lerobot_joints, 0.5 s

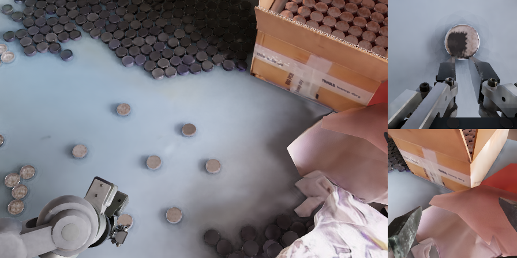R joints -40 -7 0 120 99 -24 12, 532 -321 265, 77 24 -60, 30 -96 0, 88. L joints 27 -22 36 -128 -111 41 -58, 321 218 7, 25 -7 -97, -27 -96 0, 16. Camera 114 13 957, 46 8 -89, 17 -99 0
{"right_j1.pos": -39.7, "right_j2.pos": -7.2, "right_j3.pos": 0.3, "right_j4.pos": 120.0, "right_j5.pos": 98.5, "right_j6.pos": -23.9, "right_j7.pos": 12.5, "right_grip.pos": 100, "left_j1.pos": 27.4, "left_j2.pos": -21.9, "left_j3.pos": 35.8, "left_j4.pos": -128.2, "left_j5.pos": -111.5, "left_j6.pos": 41.4, "left_j7.pos": -58.5, "left_grip.pos": 19}

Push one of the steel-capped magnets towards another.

{"right_j1.pos": -39.7, "right_j2.pos": -7.2, "right_j3.pos": 0.3, "right_j4.pos": 120.0, "right_j5.pos": 98.5, "right_j6.pos": -23.9, "right_j7.pos": 12.5, "right_grip.pos": 100, "left_j1.pos": 7.8, "left_j2.pos": -27.5, "left_j3.pos": 50.6, "left_j4.pos": -118.6, "left_j5.pos": -116.3, "left_j6.pos": 41.4, "left_j7.pos": -55.7, "left_grip.pos": 17}
